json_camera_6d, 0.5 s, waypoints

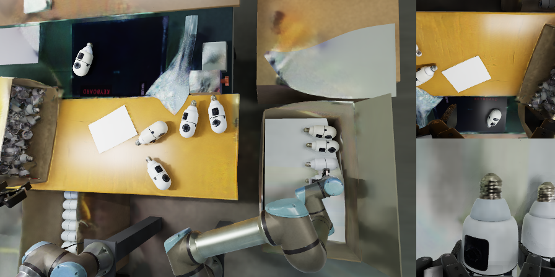R 607 223 1440, 28 6 96, 1 -100 7, 69. L -628 150 912, 18 -40 90, -98 0 20, 88. Camera 1192, -19 -6 -98
{"right": {"position": [0.607, 0.223, 1.440], "rotation": [-0.961, 0.010, 0.276, 0.008, -0.998, 0.065], "gripper": 0.069}, "left": {"position": [-0.628, 0.150, 0.912], "rotation": [0.075, 0.915, 0.396, -0.981, -0.004, 0.196], "gripper": 0.088}}

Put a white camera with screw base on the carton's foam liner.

{"right": {"position": [0.612, 0.226, 1.461], "rotation": [-0.961, 0.009, 0.277, 0.009, -0.998, 0.064], "gripper": 0.029}, "left": {"position": [-0.628, 0.150, 0.912], "rotation": [0.075, 0.915, 0.396, -0.981, -0.004, 0.196], "gripper": 0.088}}
